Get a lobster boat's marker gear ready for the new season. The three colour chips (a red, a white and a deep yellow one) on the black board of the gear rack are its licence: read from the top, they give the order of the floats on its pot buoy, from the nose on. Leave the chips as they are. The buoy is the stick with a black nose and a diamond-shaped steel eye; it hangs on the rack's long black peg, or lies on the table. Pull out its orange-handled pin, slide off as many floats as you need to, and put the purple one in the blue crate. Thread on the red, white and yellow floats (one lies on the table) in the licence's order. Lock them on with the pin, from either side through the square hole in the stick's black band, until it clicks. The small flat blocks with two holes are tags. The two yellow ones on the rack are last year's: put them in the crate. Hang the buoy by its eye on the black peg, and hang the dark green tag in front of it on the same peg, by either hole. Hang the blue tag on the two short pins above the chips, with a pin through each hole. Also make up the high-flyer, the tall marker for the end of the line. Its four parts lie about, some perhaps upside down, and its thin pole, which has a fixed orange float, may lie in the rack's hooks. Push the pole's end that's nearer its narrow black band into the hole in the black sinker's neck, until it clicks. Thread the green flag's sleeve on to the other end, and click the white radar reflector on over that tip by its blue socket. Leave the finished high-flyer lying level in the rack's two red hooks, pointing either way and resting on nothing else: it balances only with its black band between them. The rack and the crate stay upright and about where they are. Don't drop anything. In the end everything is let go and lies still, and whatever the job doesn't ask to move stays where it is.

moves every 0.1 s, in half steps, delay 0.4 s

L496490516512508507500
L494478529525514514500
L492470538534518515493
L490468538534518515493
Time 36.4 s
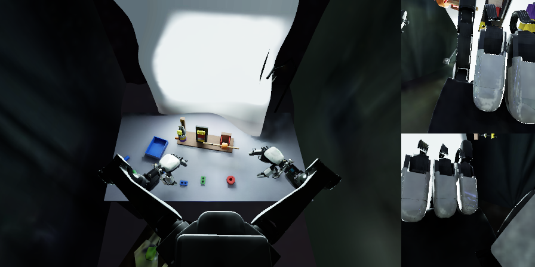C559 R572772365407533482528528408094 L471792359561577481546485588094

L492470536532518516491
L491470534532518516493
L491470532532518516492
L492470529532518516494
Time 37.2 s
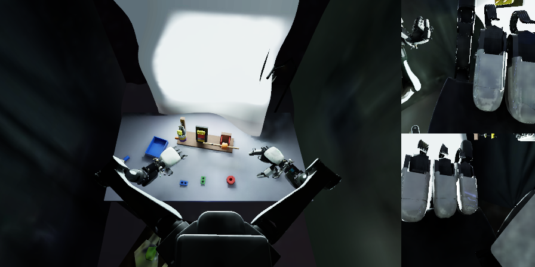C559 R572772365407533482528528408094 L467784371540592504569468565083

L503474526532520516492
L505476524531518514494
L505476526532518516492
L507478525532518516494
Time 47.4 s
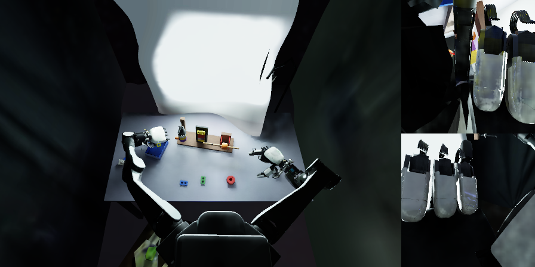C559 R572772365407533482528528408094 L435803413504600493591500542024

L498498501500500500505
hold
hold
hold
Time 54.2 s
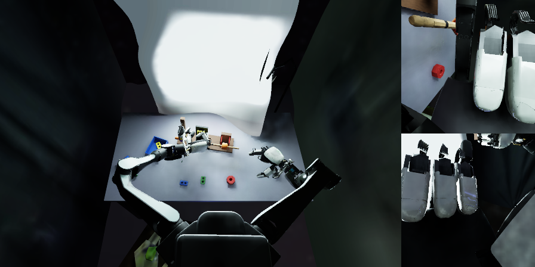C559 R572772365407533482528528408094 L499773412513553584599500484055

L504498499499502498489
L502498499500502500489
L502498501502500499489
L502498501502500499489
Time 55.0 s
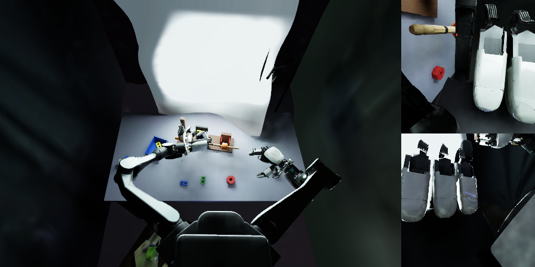C559 R572772365407533482528528408094 L500773414514553584599500483044

L500500500500500500495
L500500500500500500495
L500500500500500500505
hold
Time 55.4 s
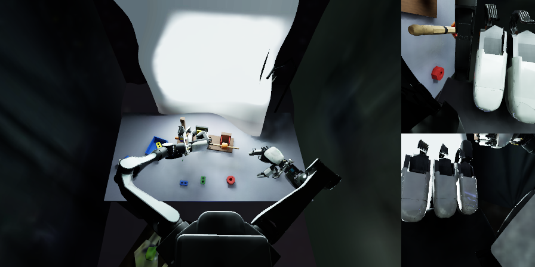C559 R572772365407533482528528408094 L500773414514553584599500483043

hold
L498496486
L494492473
L493490460
L488492458
L485496456496500499500
L484502453492500500500
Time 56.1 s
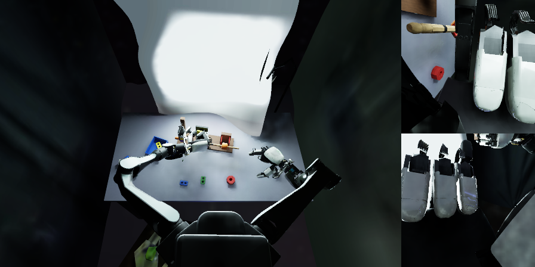C559 R572772365407533482528528408094 L501773412515553584599499483043

L476512445485500500500
L469522438479502500500
L467524443479502500500
L461518445480500502500
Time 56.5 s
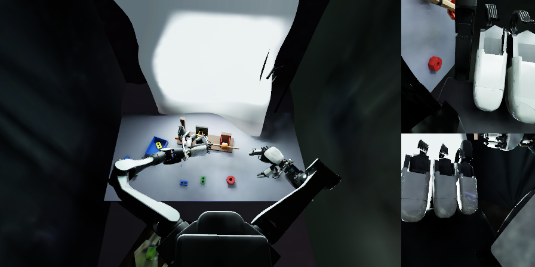C559 R572772365407533482528528408094 L499772404515554583598499482043

L456514442478500502500
L455510446480500504500
L445506455481498506500
L438502458479498506500
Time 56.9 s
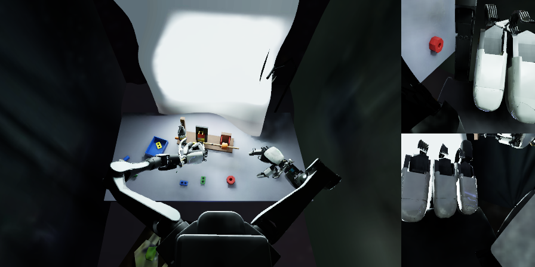C559 R572772365407533482528528408094 L494776393516564575598497482043

L444498466485498506500
L438492481488496508500
L430492487484496509500
L436490496488496510500
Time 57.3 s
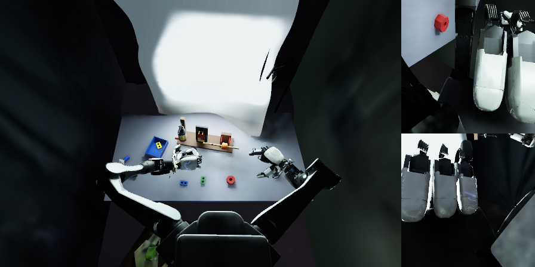C559 R572772365407533482528528408094 L485779383514576564598495483043

L435488513492494509500
L431488522492494509500
L433488526494494508500
L436488537495492506500
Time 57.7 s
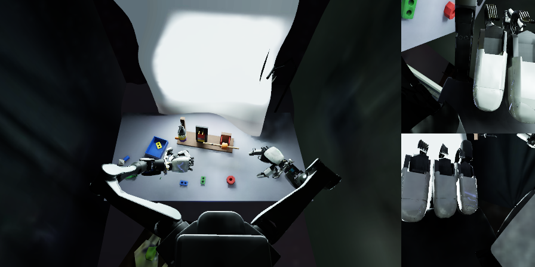C559 R572772365407533482528528408094 L474778378510583554599498486043

L438490545495490504500
L439492549495492504500
L445498554494492502500
L450504558494490500500
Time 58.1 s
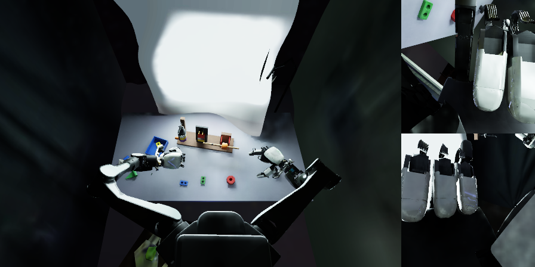C559 R572772365407533482528528408094 L462777382503588548600502490043

L454506557493490498500
L461514559493490496500
L464524563491488496500
L469528557491488496500
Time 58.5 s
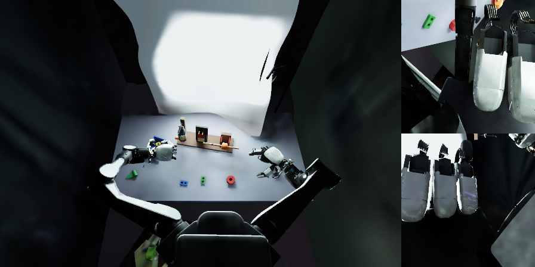C559 R572772365407533482528528408094 L450776391498590543600503498043

L474536553491490496500
L475546551487488498500
L479548544489488497500
L488552531491492498500
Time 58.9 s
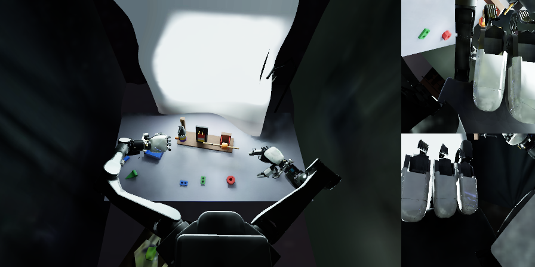C559 R572772365407533482528528408094 L441779402497593537600501506043

L495554518493494498500
L499540511
L503536503
L504532501
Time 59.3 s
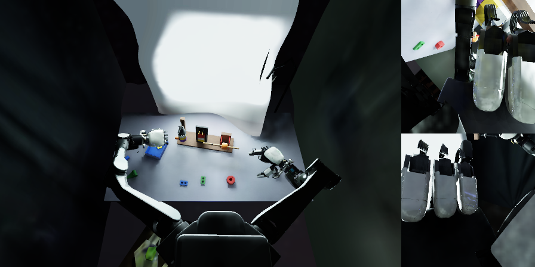C559 R572772365407533482528528408094 L435786411496596529599500515043

L502530499
L506526498
L504522499
L502518499
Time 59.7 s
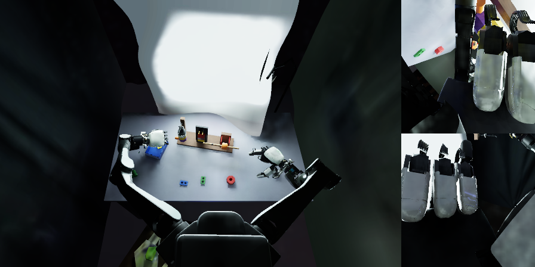C559 R572772365407533482528528408094 L435793413496596527599500517042

L501518498
L502518499
L504518499
L504512499
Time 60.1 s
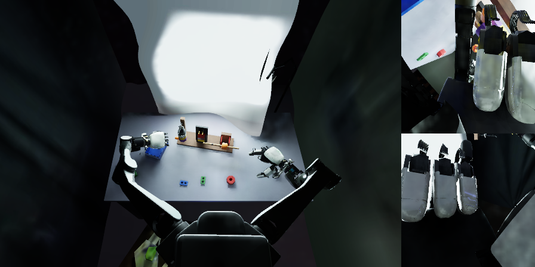C559 R572772365407533482528528408094 L435797413496596527599500517042

L503506497
L502502499498500501516
L500500500498500501516
L500500500500500500509
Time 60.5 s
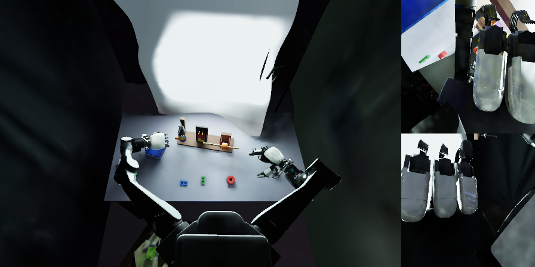C559 R572772365407533482528528408094 L435800413496596527599500517042

L500500500500500500507
L502502499500500500506
L500500500500500500505
hold
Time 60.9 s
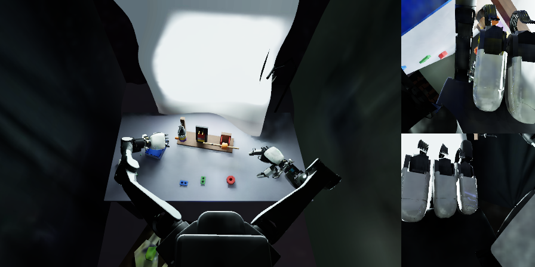C559 R572772365407533482528528408094 L435801413495596526599500517045

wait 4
R523518506498498494492 L500484500
R546538514495496489492 L500470500
R559550518493494483495 L500458500
R543540512496496487500 L495464504
R542538509495496489491 L492464502
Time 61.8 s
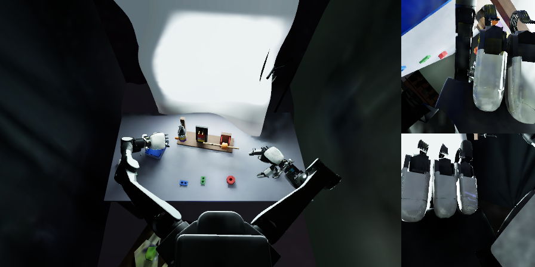C559 R573772365407533482528527408093 L435801413495596526599500517048

R550542508492494488491 L494462502
R560550512493494483494 L496458501
R545538510496496487500 L495466504
R543536506494496487490 L494482502
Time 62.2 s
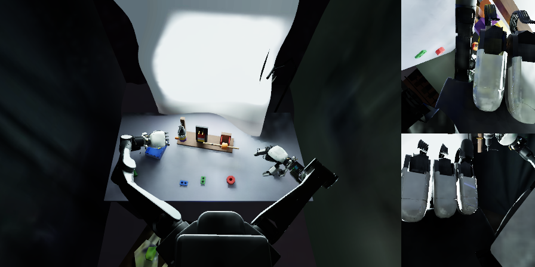C559 R582779368411540478532522408088 L436795413496596526599499517048

R554540505492496486490 L496494501
R560544507493496483493
R545534506496498487500
R536528502495498489491
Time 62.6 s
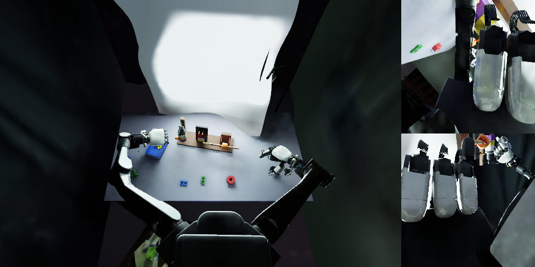C559 R591786370416547474537516408080 L436789413496596526599499517048

R533524499495498491491
R532522501495498491494
R525518501496498493500
R521516500498498494500
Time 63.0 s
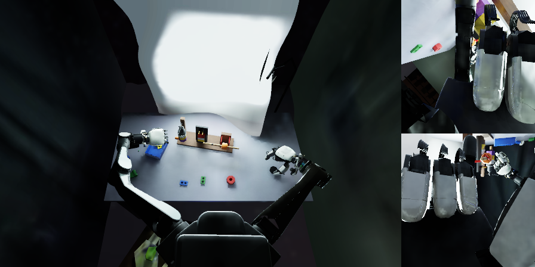C559 R601792371421553470540509409071 L435788413496596526599500517048

R518514499498500494500
R514512498
R515510500497500497500
R515510500496498495500
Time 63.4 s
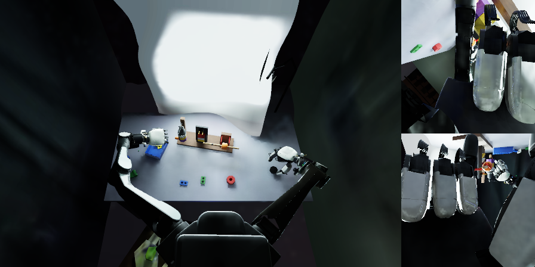C559 R606795372424556468541504409065 L435788413496596526599500517048

R515510500
R508506500
R504504499
hold
